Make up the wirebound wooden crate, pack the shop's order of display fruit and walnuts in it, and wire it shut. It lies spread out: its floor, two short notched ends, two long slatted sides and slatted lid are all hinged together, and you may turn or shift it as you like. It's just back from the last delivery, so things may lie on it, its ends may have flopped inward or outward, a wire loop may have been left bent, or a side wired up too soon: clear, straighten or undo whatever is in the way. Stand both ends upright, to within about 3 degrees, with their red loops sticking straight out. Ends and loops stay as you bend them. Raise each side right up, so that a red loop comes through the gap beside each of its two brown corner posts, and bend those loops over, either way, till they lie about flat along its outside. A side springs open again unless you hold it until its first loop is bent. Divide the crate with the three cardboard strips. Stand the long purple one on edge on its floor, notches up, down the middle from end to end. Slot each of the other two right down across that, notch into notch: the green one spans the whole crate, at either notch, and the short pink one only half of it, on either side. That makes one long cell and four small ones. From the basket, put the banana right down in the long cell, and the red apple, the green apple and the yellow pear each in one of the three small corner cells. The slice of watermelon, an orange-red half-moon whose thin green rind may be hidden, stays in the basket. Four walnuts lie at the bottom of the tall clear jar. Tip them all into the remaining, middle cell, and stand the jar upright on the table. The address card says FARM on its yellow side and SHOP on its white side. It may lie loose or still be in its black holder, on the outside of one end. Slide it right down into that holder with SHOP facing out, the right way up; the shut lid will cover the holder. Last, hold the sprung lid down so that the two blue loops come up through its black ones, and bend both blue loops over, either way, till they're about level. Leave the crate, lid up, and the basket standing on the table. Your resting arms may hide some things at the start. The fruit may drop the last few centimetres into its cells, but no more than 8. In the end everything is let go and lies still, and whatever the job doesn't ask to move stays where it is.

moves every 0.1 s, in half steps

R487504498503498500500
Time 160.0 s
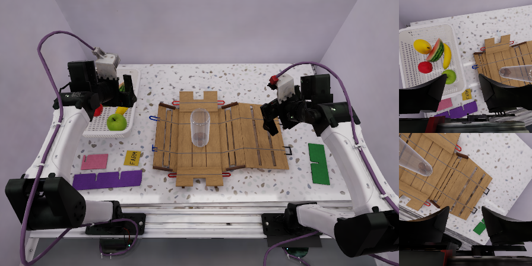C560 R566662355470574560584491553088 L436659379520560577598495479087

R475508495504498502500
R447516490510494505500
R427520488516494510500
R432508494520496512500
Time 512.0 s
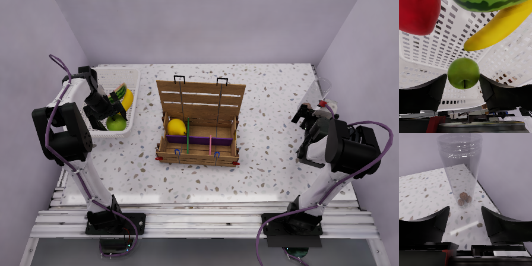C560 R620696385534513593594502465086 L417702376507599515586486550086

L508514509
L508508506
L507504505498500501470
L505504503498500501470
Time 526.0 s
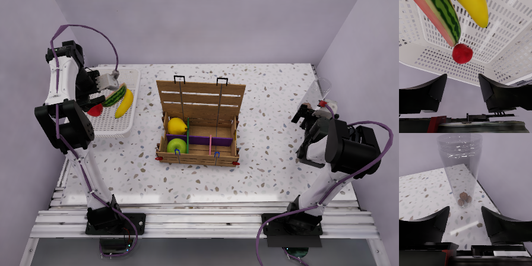C560 R620696385534513593594502465086 L390685393494599516531517406086

L503550513500504487500
L505548512500504487500
L505550512500504487500
L505550509498504488500
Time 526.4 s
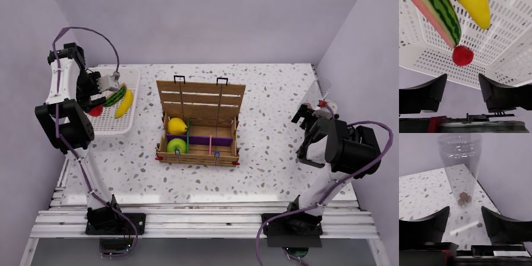C560 R620696385534513593594502465086 L390688394495598516531517407086

L504546507498504488500
L504540507498504488500
L504538507498504488500
L505536506498504488500
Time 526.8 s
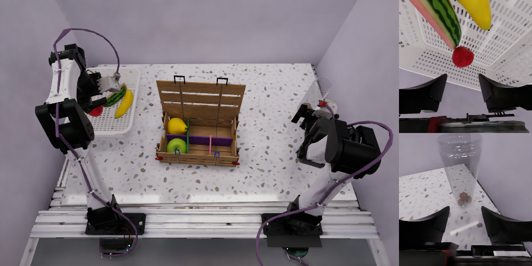C560 R620696385534513593594502465086 L390688394494598517531518407086

L505536506498504488500
L504538505498504488500
L504536505498504488500
L504534505498504488500
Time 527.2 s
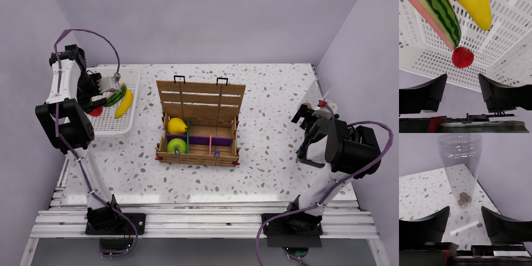C560 R620696385534513593594502465086 L390689394494598517531518407086

L504532505498504488500
L504530505498504488500
L504530505498504488500
L504530505498504488500
L504532505498504488500
L504530505498504488500
L504530505498504488500
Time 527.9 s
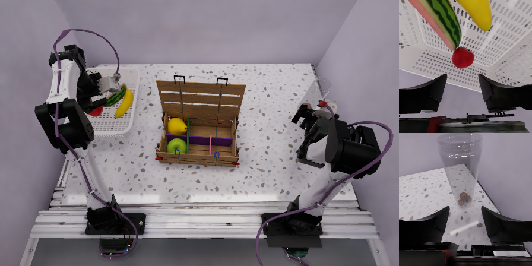C560 R620696385534513593594502465086 L390689394495598517531518407086

L505530503497504490500
L505530503498502491500
L504530505498502491500
L503530503498502491500
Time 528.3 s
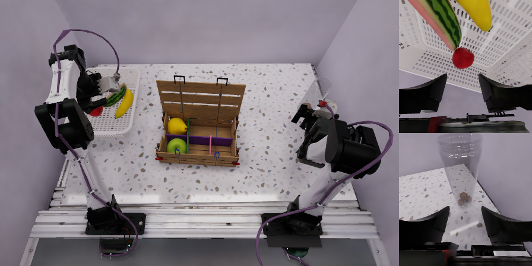C560 R620696385534513593594502465086 L390689394496598517530518406086

L504528502496502493500
L504528502496502493500
L504528502495502491500
L504528502495502491500
L504528502496502493500
L504526502496502493500
L504524502498502491500
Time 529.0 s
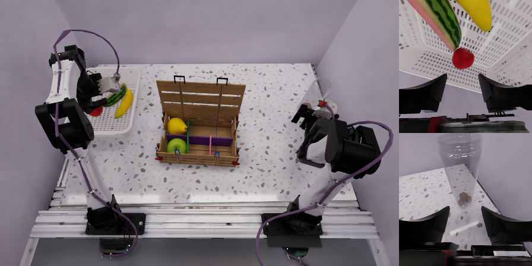C560 R620696385534513593594502465086 L390690395496598517530518406086

L504524502498502491500
L504528502498502491500
L504530505498502491500
L505540506496502493500
L505546509498502491500
L503558510496502493500
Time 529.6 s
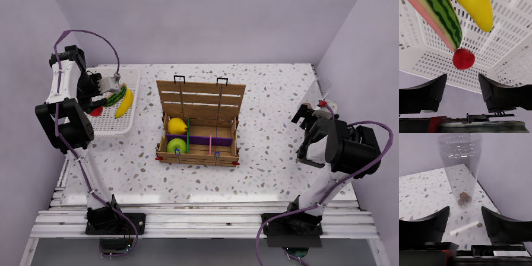C560 R620696385534513593594502465086 L390691395496598518530518407086

L505570512495502491500
L505576512495502491500
L505578512496502493500
L505574512498502491500
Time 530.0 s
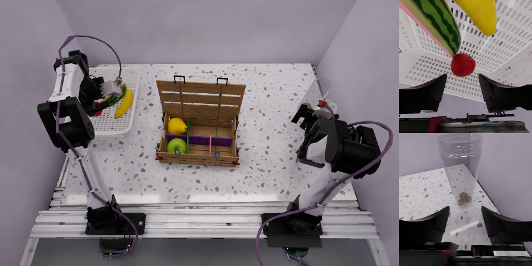C560 R620696385534513593594502465086 L390697396496599516531516406086

L506570513499502493500
L504562515499502493500
L506556510499502493500
L506546508499502493500
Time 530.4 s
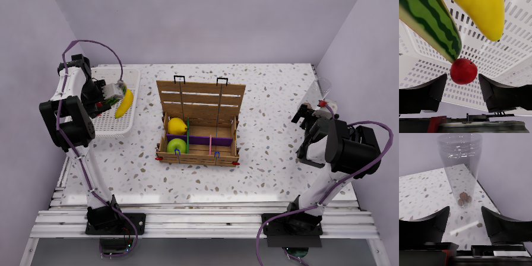C560 R620696385534513593594502465086 L389702397496599517531517406086

L508540504498502491500
L508532504498502491461
L508530504498502491461
L508530501498502491471
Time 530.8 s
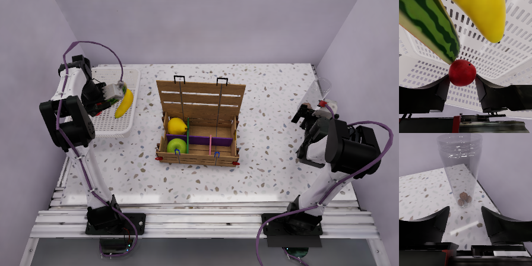C560 R620696385534513593594502465086 L389703397496598517530518406065

L508528501496502493482
L508528501496502493483
L508526501496502493483
L509516498496502493490
L509506495496502493490
L511480491496502493490
L511456485498502491490
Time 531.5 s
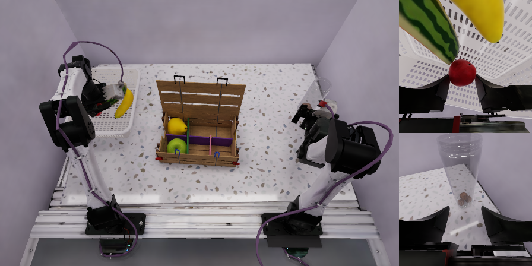C560 R620696385534513593594502465086 L389702396497599516531516406064

L523420481499500490490
L536392478502498490490
L561366470507496489490
L583350462510492487490
